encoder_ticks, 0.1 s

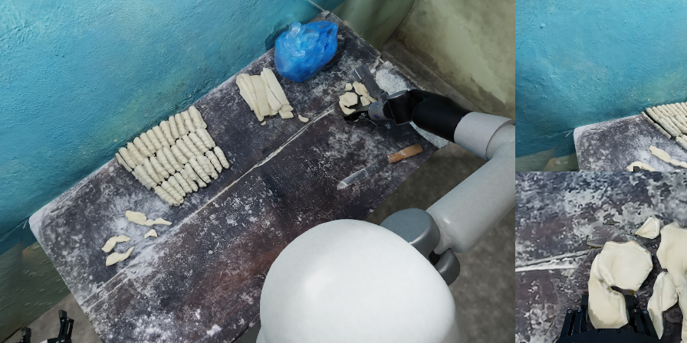R joints 34 99 -70 -88 101 22 -1, 372 -599 17, 52 -11 -85, -21 -98 0, 45. L joints 14 25 -53 -121 -17 47 -57, 395 432 249, 93 -25 -28, -26 -97 0, 69. Camera 133 59 1021, 27 -24 -93, -66 -75 0
2431,3170,1255,1046,3199,2298,2034,45,2205,2335,1447,676,1851,2583,1396,69

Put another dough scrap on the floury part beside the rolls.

2432,3174,1256,1037,3203,2298,2028,43,2205,2335,1447,676,1851,2583,1396,69
